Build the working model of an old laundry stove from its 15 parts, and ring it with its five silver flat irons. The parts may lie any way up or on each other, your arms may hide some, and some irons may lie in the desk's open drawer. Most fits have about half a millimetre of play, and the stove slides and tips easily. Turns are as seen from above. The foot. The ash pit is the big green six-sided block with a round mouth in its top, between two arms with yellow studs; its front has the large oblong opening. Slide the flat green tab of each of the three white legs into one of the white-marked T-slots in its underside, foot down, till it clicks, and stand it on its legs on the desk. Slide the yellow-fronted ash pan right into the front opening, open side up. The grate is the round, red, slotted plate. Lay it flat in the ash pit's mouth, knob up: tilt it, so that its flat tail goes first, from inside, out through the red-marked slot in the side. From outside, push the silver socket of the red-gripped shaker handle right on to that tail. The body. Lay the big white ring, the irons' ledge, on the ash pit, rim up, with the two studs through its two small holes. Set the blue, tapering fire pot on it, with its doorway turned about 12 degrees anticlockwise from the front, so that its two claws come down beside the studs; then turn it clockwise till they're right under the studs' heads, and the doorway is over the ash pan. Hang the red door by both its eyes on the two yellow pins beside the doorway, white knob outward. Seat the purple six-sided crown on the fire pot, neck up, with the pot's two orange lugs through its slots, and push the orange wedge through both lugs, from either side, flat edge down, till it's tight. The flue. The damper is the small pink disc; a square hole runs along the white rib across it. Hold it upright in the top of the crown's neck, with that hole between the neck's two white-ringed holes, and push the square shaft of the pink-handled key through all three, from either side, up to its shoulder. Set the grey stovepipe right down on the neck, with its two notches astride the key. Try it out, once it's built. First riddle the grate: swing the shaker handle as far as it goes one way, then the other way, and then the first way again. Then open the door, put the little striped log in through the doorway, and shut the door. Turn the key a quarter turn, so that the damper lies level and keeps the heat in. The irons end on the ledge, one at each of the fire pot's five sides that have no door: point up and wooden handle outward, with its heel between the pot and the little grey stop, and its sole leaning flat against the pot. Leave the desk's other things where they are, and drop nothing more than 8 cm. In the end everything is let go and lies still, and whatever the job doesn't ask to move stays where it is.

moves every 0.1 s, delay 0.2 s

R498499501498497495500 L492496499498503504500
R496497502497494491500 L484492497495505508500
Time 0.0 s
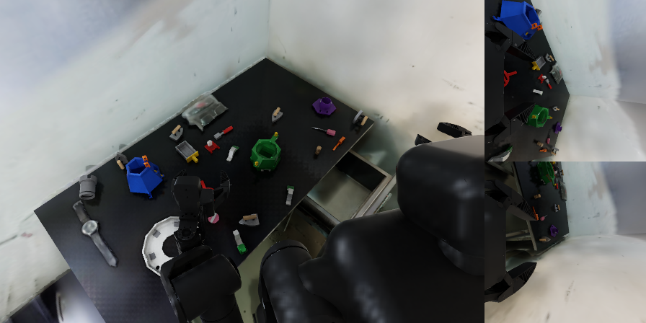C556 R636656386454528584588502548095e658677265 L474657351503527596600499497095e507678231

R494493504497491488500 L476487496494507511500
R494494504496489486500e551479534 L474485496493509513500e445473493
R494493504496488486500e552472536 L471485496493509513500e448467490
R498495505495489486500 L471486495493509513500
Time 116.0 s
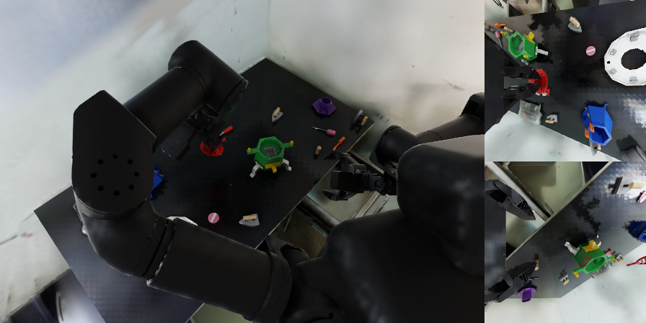C556 R564689364455572553506443582095e661623356 L479657370502597523421487560008e460575289

L515501515496518501493
L516501515496518500493
L517502515497518499493
L517502516497518499493
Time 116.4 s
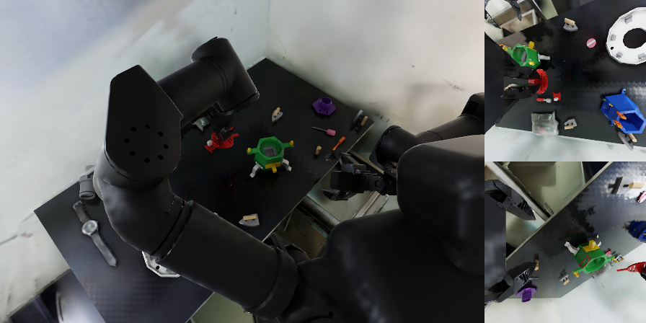C556 R564689364455572553506443582095e661623356 L486657377507598516442491581008e465571296

L516502516497518499493
L517502516497518498493
L517502514498518498493
L517502514498518498492
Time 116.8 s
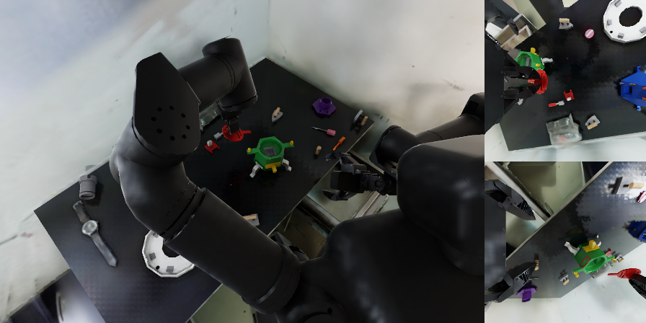C556 R564689364455572553506443582095e661623356 L494657384512599509466496594008e470571302

L518501506498518497492
L519501500499518497492
L520501493499518496492
L521500489499519496492
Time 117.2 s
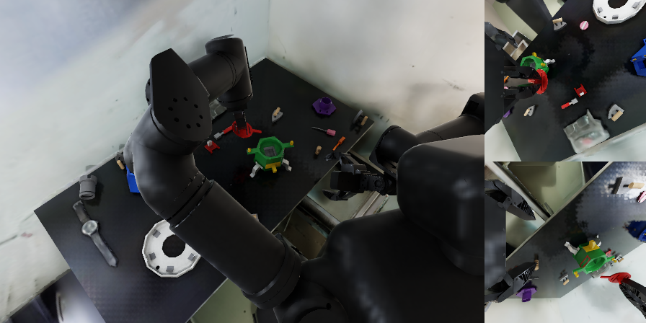C556 R564689364455572553506443582095e661623356 L501657387517599502493499600008e472573307

L520501488499517496492e499499499
L518501490500514496492e501499500
L512501491500511498492
L507504494500507499492
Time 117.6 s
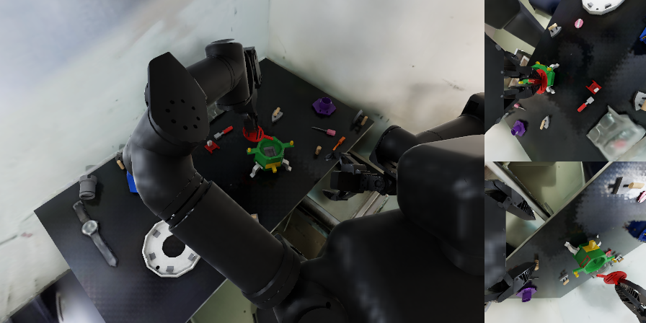C556 R564689364455572553506443582095e661623356 L509657383523597496518500598008e471575307

L505507497500504499492
L504508498500503499492
L503507498500503499492
L503507498
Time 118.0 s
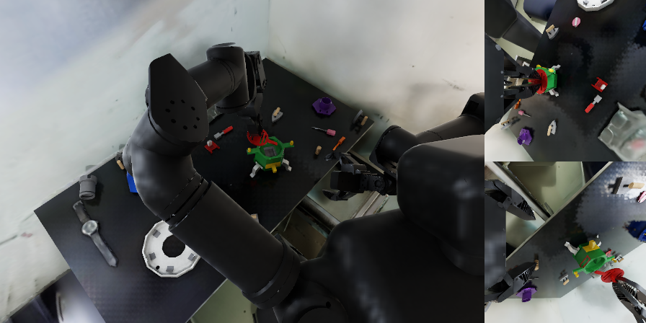C556 R564689364455572553506443582095e661623356 L512659381523597493527500596008e471575307

L504507499500502499492
L503507498500503499492
L502504499
hold
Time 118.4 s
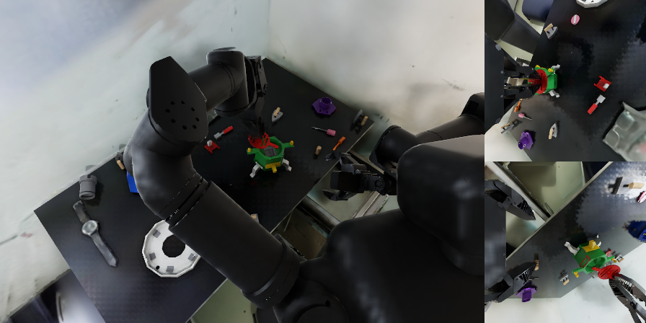C556 R564689364455572553506443582095e661623356 L513661380524597492531500595008e470576308

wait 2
L502503500
L503506499
L503506499
L502506499
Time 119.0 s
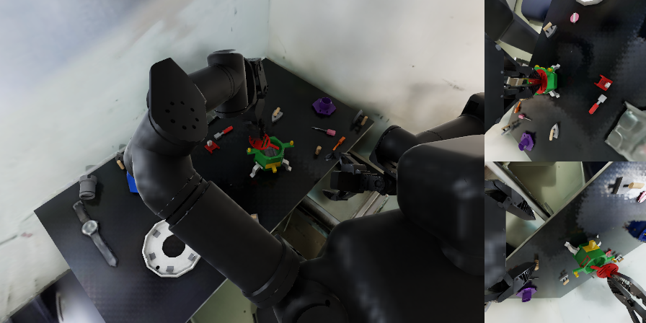C556 R564689364455572553506443582095e661623356 L514663380525597492532499595008e470577308

L502506500
L502506499
L501504499
L500502499
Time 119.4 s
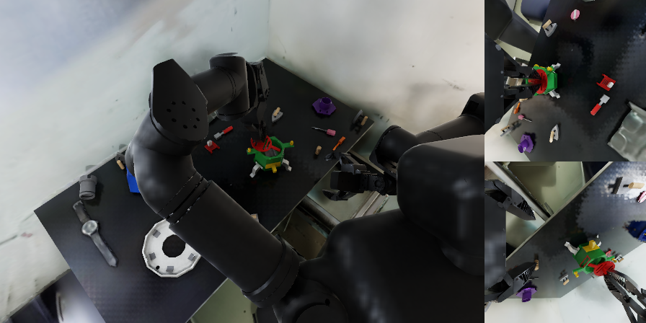C556 R564689364455572553506443582095e661623356 L515665380525597493532499595008e470577309

hold
hold
hold
hold
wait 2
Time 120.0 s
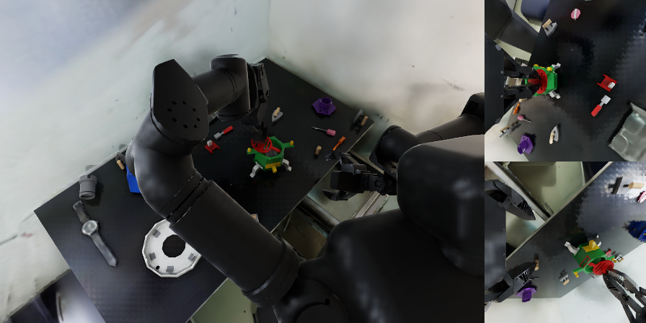C556 R564689364455572553506443582095e661623356 L515665380525597492532499595008e471578309

L503502499
L507503498
L510503497
L510502497
L510501497
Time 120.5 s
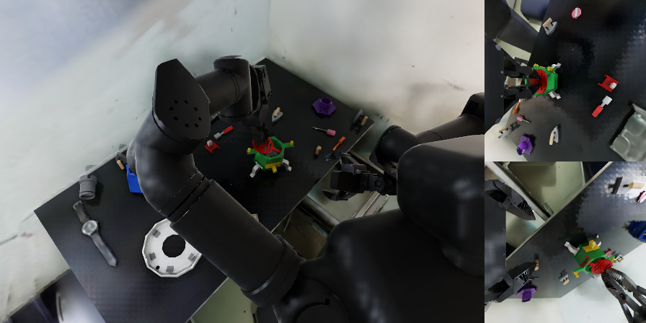C556 R564689364455572553506443582095e661623356 L517667379524597492532499595008e471577309

L510502497
L510502497
L510502497
L506501498
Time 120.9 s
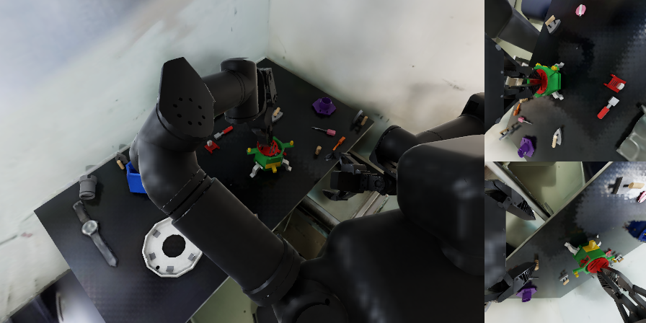C556 R564689364455572553506443582095e661623356 L520668378524597492532499595008e472577310

L502501499498500497492
L500502500497500493492
L499503501497500491492
L499503501497499491492
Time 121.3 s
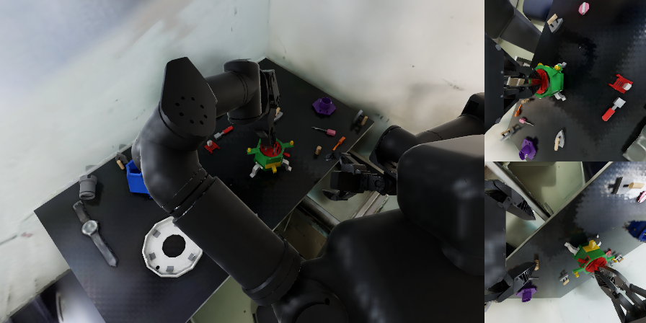C556 R564689364455572553506443582095e661623356 L522668377527596491532500595008e472578311

L500502500498499493492
L500502500498500494492
L500502500498501494492
L500502501498500493492
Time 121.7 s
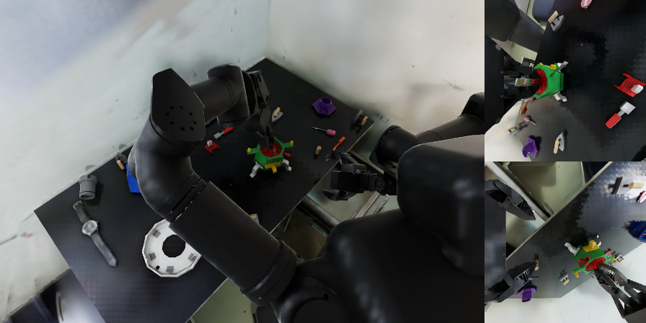C556 R564689364455572553506443582095e661623356 L522670377537592488531500595008e469583310

L500503500498500493492
L500503500498500493492
L500502500498500496492
hold
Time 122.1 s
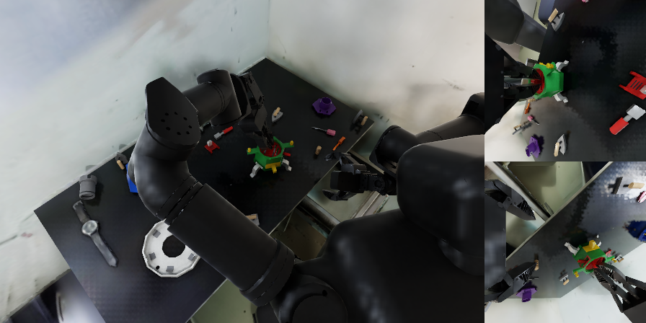C556 R564689364455572553506443582095e661623356 L522671378545588485532500595008e467587311

hold
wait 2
L500500500500500500514
L500501500500500500509
L498497501500500500507
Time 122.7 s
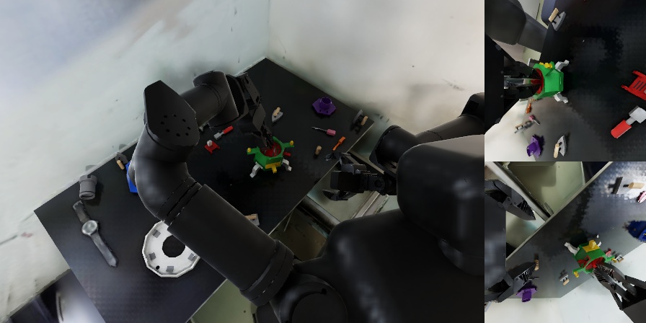C556 R564689364455572553506443582095e661623356 L522671378547587484531500595008e467588311

L496492502
L490481501500499500500
L485471499501498501500
L485477487501493503513
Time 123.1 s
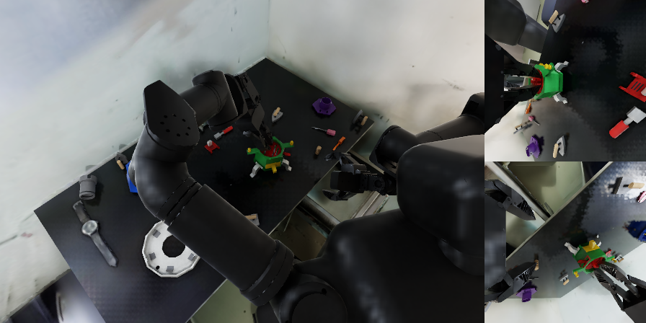C556 R564689364455572553506443582095e661623356 L520670377547587483532501595016e466588310

L490487472499489504513
L493494471498490504510
L488495480499488505500
L482497486499485506500
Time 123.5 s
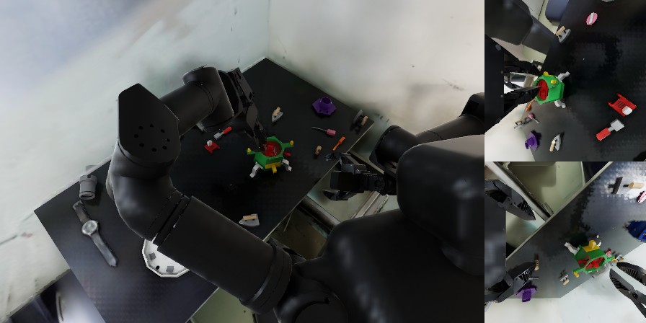C556 R564689364455572553506443582095e661623356 L515663371545588488520503598026e462582301

L477498502499485505500
L475498518500487505500e506490502
L475499522500488504500e508491507
L476500524500488504500
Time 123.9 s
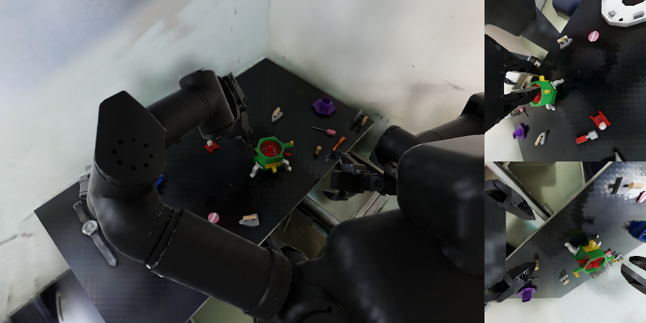C556 R564689364455572553506443582095e661623356 L507662368540591494500506600028e460579294

L475503527500487504500
L478504525500488504500
L483509526500488503500
L486514529500487503500
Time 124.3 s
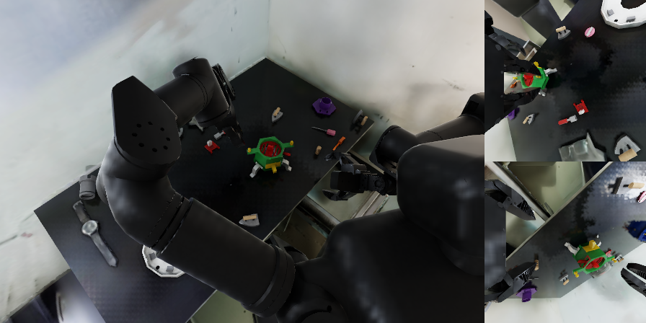C556 R564689364455572553506443582095e661623356 L498663378535594501482506598028e464577299

L488516528500487503500
L489516528501488502500
L489517529501488502500
L489517529500488502500
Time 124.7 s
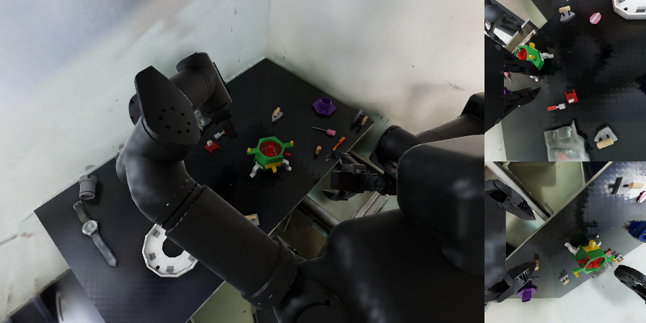C556 R564689364455572553506443582095e661623356 L492669390530595507464504593028e468580307

L491517529500488502500
L491517527501488502500
L492515522501490502500
L493511518501492501500
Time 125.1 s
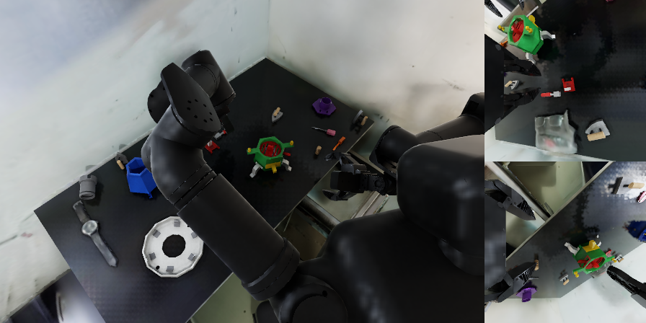C556 R564689364455572553506443582095e661623356 L488676402526596513449502586029e474585317

L496510514501495501500
L498510510500496501500
L500508507500497500500
L499506506
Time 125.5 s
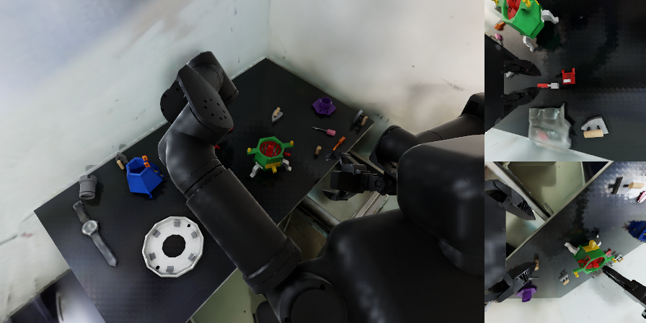C556 R564689364455572553506443582095e661623356 L485681408522596516440500580029e478590322

L499505505501498500500
L501504506
L501504505500498500500
L500504505
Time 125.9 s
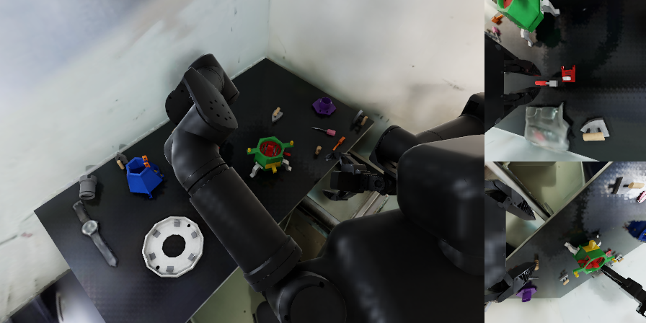C556 R564689364455572553506443582095e661623356 L485684411521596517438500579029e479593324

L500503504500498500500
L500501502
hold
hold
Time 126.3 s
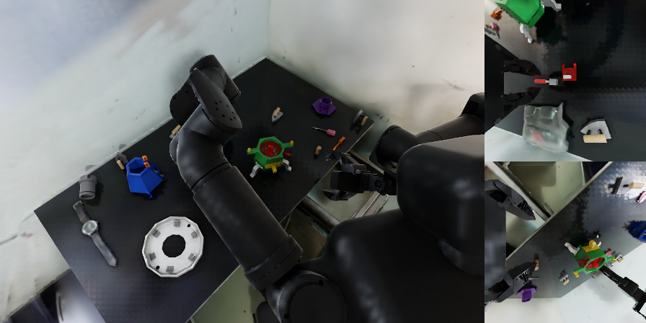C556 R564689364455572553506443582095e661623356 L485685412521596517436500577029e481595326

hold
L501504501
L502509502500501499500
L503510501
L502506501
L502504502
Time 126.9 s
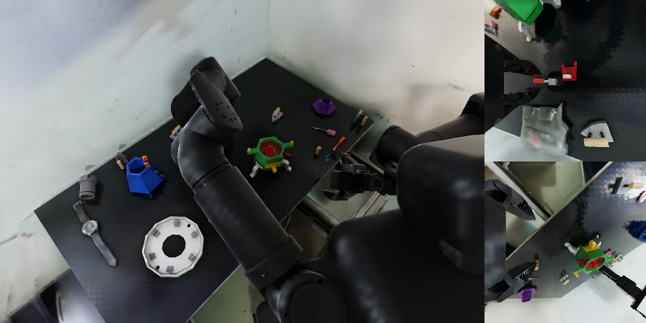C556 R564689364455572553506443582095e661623356 L485688412521596517436500577029e481596326

L502505502
L502506502
L502506502
L502505502
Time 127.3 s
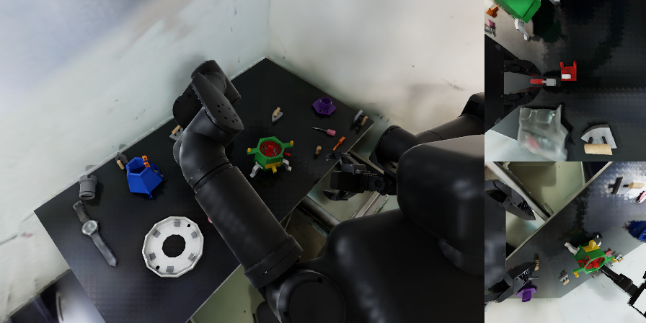C556 R564689364455572553506443582095e661623356 L485690413522596517437501577029e482598327

L502503502501500500471
L501500501501500500471
L502499500500501500480
L501499500500500500488
